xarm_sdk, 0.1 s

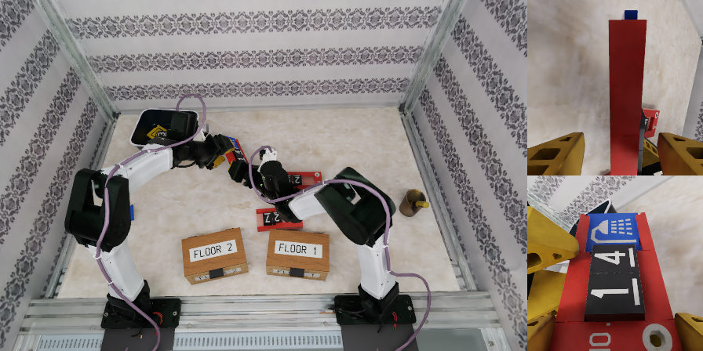R 399 41 105, 75 61 -26, 31 -67 -68, 70. L 434 90 127, 42 -62 -66, 22 -64 74, 44. Camera -167 -41 893, 56 2 -83, -1 -100 -3
right.set_servo_cartesian([398.5, 40.9, 105.5, -111.0, -43.4, -35.8])
right.set_gripper_position(640)
left.set_servo_cartesian([434.5, 90.4, 126.7, 132.0, -7.9, 27.3])
left.set_gripper_position(399)

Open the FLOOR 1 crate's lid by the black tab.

right.set_servo_cartesian([398.6, 40.9, 105.3, -111.1, -43.4, -35.7])
right.set_gripper_position(538)
left.set_servo_cartesian([436.4, 91.4, 127.7, 131.8, -8.3, 27.6])
left.set_gripper_position(398)
